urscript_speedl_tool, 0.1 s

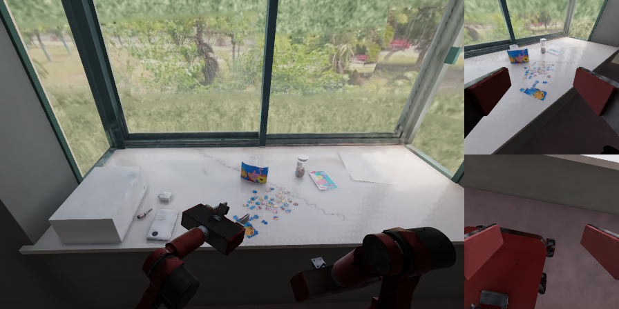R 206 572 289, -6 95 30, 98 0 19, 92. L 8 511 487, 56 31 77, 81 0 -59, 78. Base. Camera 722, 0 52 85, 100 0 0

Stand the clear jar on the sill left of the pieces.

speedl(in_tool([0.000, 0.000, 0.000, 0.00, 0.00, 0.00]), a=5) # right
rq_move(1) # right
speedl(in_tool([0.000, 0.000, 0.000, 0.00, 0.00, 0.00]), a=5) # left
rq_move(40) # left
set_base([0.049, -0.003, 0.00])
